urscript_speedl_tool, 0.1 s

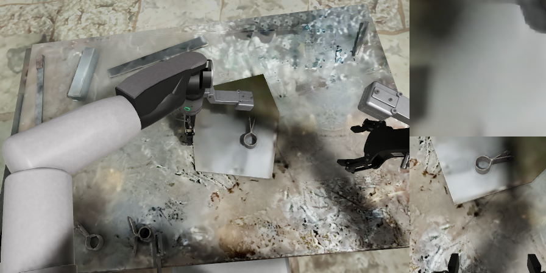R 243 605 213, -48 84 27, 48 0 88, 70. L -114 808 348, -18 98 -2, 9 -1 -100, 68. Camera 820, -8 93 37, 100 8 0

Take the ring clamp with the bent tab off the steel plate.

speedl(in_tool([0.000, 0.000, 0.000, 0.00, 0.00, 0.00]), a=5) # right
rq_move(0) # right
speedl(in_tool([-0.020, 0.014, -0.081, 0.08, 0.13, -0.16]), a=5) # left
rq_move(9) # left
